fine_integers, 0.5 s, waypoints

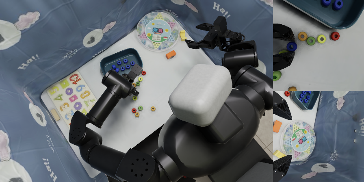R 378 -352 247, 80 17 -57, 24 -97 4, 92. L 344 37 29, -7 -27 -96, -97 -22 13, 27. Camera 117 188 1157, 19 -14 -97, -60 -80 0
37839,-35177,24696,-26954,-3534,-14173,9240,34365,3673,2880,22681,-17726,1595,2685

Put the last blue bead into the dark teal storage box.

37839,-35177,24696,-26954,-3534,-14173,9240,43743,-1693,9882,24017,-15407,4474,1046
